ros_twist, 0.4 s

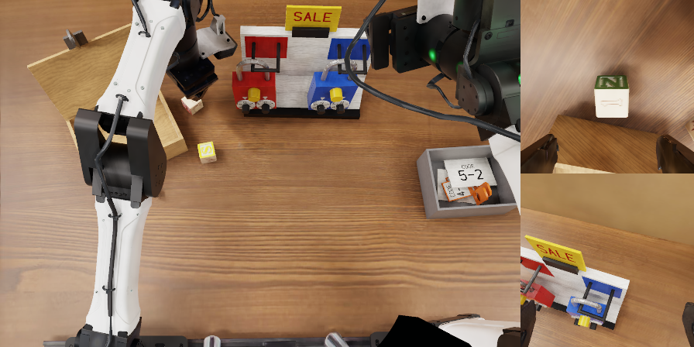R 419 -163 358, 77 22 -60, 27 -96 0, 90. L 481 158 88, 0 4 -100, -79 -62 -3, 59. Camera 12 24 910, 33 0 -94, -2 -100 -1

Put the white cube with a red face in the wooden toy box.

right_twist: {linear: {x: 0.000, y: 0.000, z: 0.000}, angular: {x: 0.00, y: 0.00, z: 0.00}}
right_gripper: {position: 0.091}
left_twist: {linear: {x: -0.002, y: 0.002, z: -0.002}, angular: {x: 0.00, y: 0.01, z: 0.00}}
left_gripper: {position: 0.058}
